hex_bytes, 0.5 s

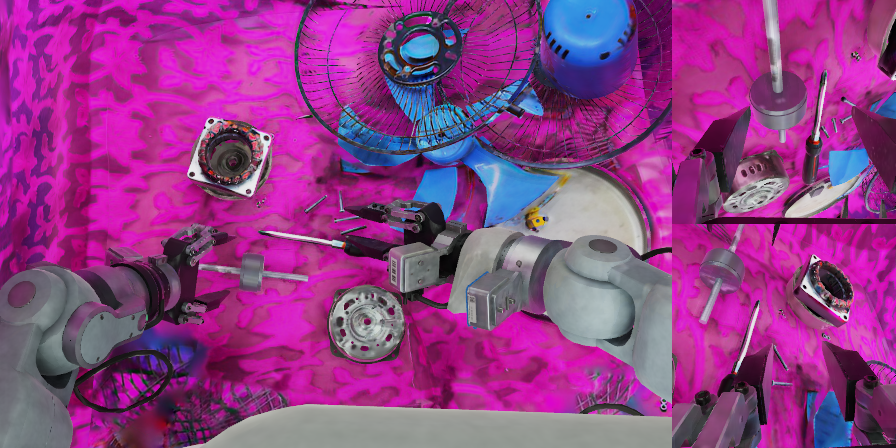R 20 1096 207, -77 55 33, -5 -57 82, 34. L -127 1135 167, 45 84 29, 14 -39 91, 66. Camera 1202, 0 98 19, 100 0 0

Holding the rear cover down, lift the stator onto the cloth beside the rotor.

7419539AC733848387FD282BAEE80D9F0B9991F0C9
